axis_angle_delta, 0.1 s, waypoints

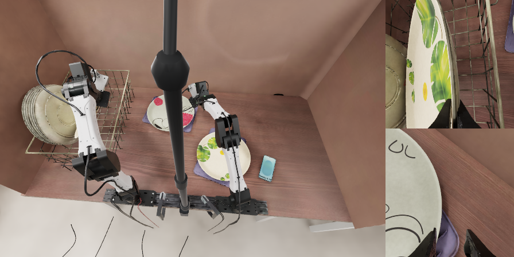R 606 1 90, 64 32 -70, 59 -78 18, 21. L 335 405 342, 52 26 -81, 2 -96 -29, 4. Camera -180 -30 964, 54 2 -84, 8 -100 2

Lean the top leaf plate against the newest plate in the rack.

right position: 1.4 2.3 -3.1; rotation: -0.55 -0.41 -0.73 0.9; gripper: 2.0
left position: 1.1 2.6 -1.8; rotation: -0.96 0.23 0.19 12.4; gripper: 0.0
